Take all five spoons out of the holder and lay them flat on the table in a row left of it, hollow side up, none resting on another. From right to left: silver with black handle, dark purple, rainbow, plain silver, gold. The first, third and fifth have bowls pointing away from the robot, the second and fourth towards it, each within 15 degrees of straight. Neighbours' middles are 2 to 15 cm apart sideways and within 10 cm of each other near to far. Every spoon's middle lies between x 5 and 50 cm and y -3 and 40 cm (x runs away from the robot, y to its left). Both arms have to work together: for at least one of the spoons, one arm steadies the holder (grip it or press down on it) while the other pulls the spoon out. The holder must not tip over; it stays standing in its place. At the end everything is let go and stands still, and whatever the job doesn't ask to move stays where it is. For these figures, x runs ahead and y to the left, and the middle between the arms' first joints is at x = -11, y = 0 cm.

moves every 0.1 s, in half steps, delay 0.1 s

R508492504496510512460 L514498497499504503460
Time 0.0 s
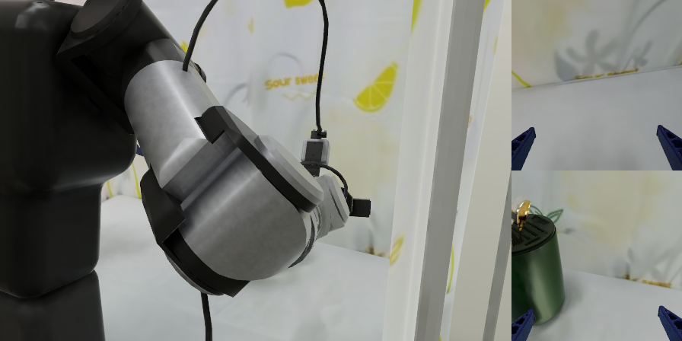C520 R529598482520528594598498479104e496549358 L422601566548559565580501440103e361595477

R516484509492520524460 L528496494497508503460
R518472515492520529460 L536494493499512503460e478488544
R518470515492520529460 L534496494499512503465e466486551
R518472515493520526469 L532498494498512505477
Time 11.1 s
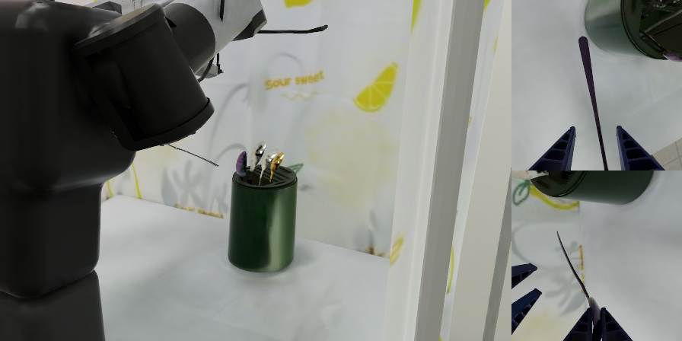C520 R449587532540577551466563431010e486508480 L460586545522596485567474431036e392538532

R502504506502498493491 L479512501475478520500
R503496503 L490522497487486511500e512482498
L504526494e493492505
L501526497
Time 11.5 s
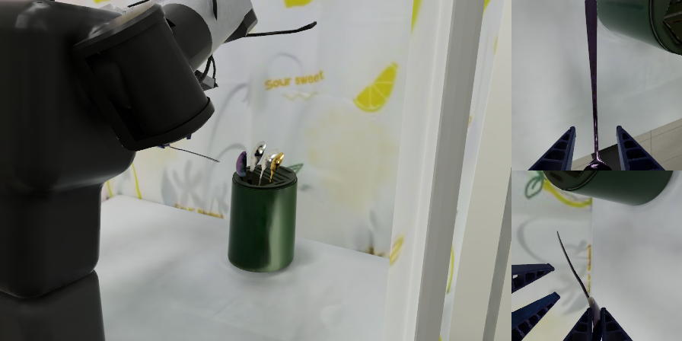C520 R450588533542575551468565431010e482509481 L458591544515596476576473441036e396535531

L505518496
L502516495
L502514495
L503512497e493490505
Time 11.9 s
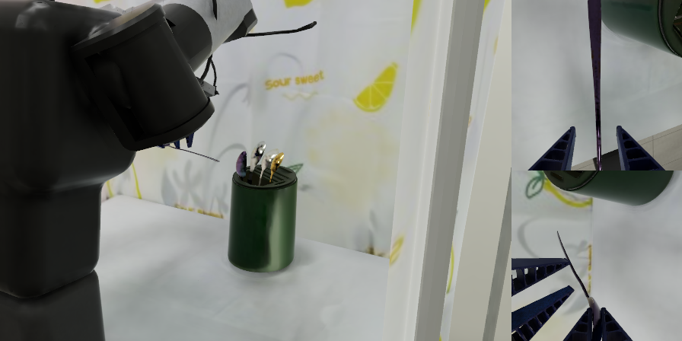C520 R450588533542575551468565431010e482509481 L458594544515596476576473440036e395535531

L505512496e493486505
L501510502
L503510497
L503506497
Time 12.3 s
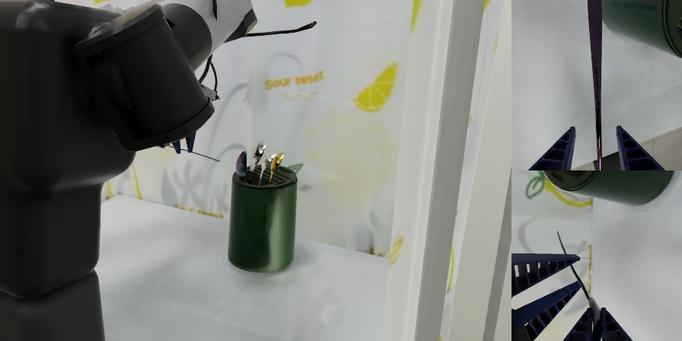C520 R450588533542575551468565431010e482509481 L459596543515596477576473440036e394534531

hold
Le499490503
Le499490503
L500496504
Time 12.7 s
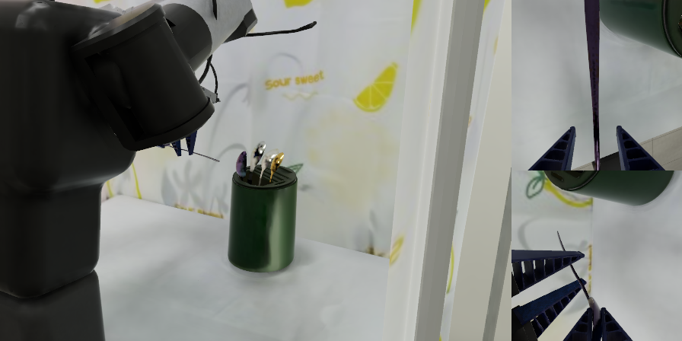C520 R450588533542575551468565431010e482509481 L459597543515596476576473440036e394534531

hold
hold
hold
hold
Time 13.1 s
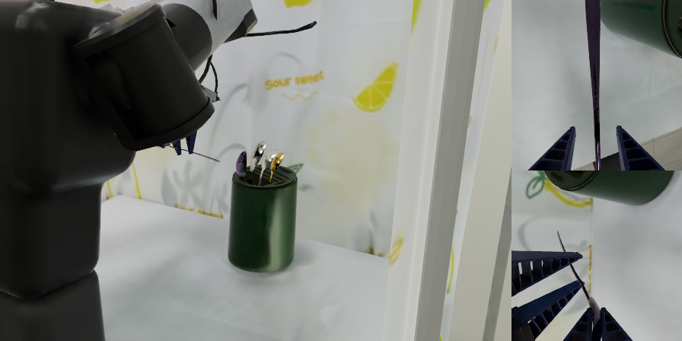C520 R450588533542575551468565431010e482509481 L459597543515596476575473440036e394534531

hold
hold
L502500499500500500464
L503502497500500500464
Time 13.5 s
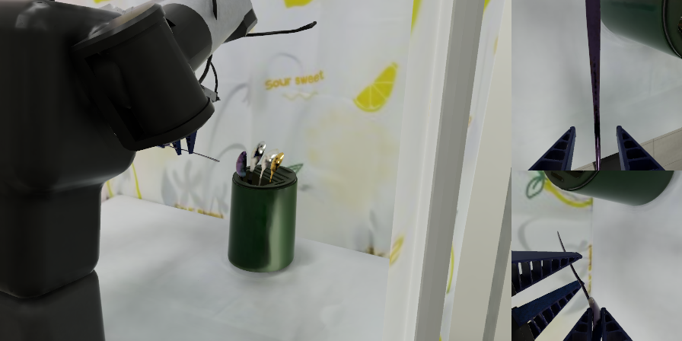C520 R450588533542575551468565431010e482509481 L459596543515596477576473440022e394533531

L503502497500500500478
L501502497500500500495
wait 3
R497498499500500500519
R497496497500500500519
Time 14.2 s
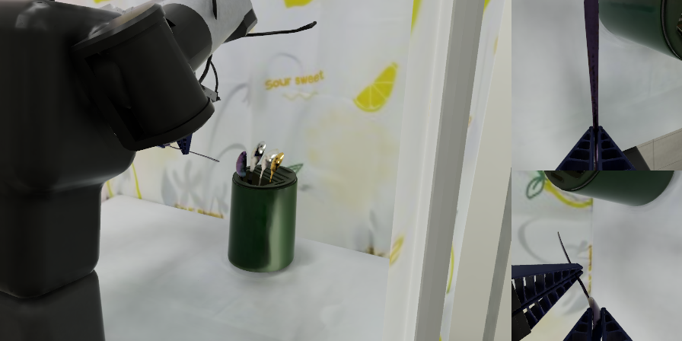C520 R450588533542575551468565431013e482508481 L459597543516596477576473440005e394534531

R487472481499500503514 L507518508
R479452465500502504500 L513534519
R483462478 L508524516
R513482489496504512500 L497526510506496500496
